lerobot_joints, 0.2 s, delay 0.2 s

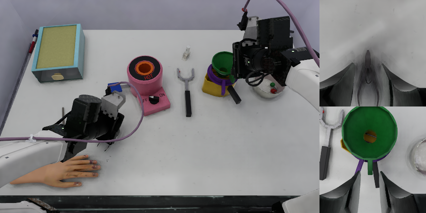R joints 10 94 75 -27 0 0, 421 -230 170, 70 12 -71, 18 -98 0, 25. L joints -25 82 31 4 4 5, 291 166 26, 59 -35 -73, -52 -86 -1, 38. Camera -35 16 727, 51 -1 -86, -1 -100 1
{"right_j1.pos": 10.3, "right_j2.pos": 94.0, "right_j3.pos": 74.7, "right_j4.pos": -27.3, "right_j5.pos": -0.2, "right_j6.pos": 0.0, "right_grip.pos": 27, "left_j1.pos": -25.2, "left_j2.pos": 82.0, "left_j3.pos": 31.1, "left_j4.pos": 3.5, "left_j5.pos": 4.3, "left_j6.pos": 5.2, "left_grip.pos": 41}

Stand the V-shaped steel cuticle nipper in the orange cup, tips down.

{"right_j1.pos": 10.3, "right_j2.pos": 94.0, "right_j3.pos": 74.7, "right_j4.pos": -27.3, "right_j5.pos": -0.2, "right_j6.pos": 0.0, "right_grip.pos": 29, "left_j1.pos": -24.8, "left_j2.pos": 84.4, "left_j3.pos": 29.1, "left_j4.pos": 9.6, "left_j5.pos": 4.8, "left_j6.pos": 5.2, "left_grip.pos": 40}
